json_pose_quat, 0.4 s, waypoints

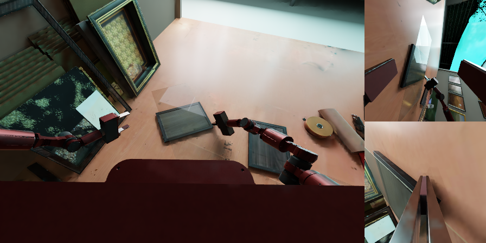R 686 -234 17, 49 38 -78, -62 -48 -62, 0. L 589 320 184, 74 -58 -34, 27 -21 94, 92. Base. Camera 95 0 907, 56 -1 -83, 1 -100 1
{"right": {"position": [0.686, -0.234, 0.017], "rotation": [0.296, -0.849, 0.414, -0.145], "gripper": 0.000}, "left": {"position": [0.589, 0.320, 0.184], "rotation": [0.517, 0.736, 0.360, 0.249], "gripper": 0.092}, "base": [0.000, 0.000, 0.000]}

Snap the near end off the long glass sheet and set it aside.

{"right": {"position": [0.670, -0.221, 0.018], "rotation": [0.298, -0.851, 0.409, -0.143]}}
